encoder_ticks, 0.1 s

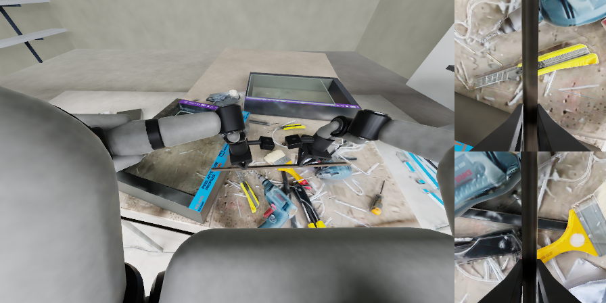R joints -26 75 -32 -131 -2 31 -70, 440 -211 142, -1 25 -97, 100 5 1, 12. L joints -52 35 -65 -119 9 68 -49, 429 -1 140, 1 -24 -97, -100 -5 0, 11. Torso joints 678. Base. Camera 63 61 588, 70 -1 -71, -1 -100 0
1752,2906,1682,556,2027,2402,1248,12,1453,2442,1308,692,2152,2827,1494,11,678,0,0,2048

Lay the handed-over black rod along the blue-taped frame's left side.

1752,2906,1682,557,2027,2402,1248,33,1454,2442,1308,692,2152,2827,1495,0,678,0,0,2048
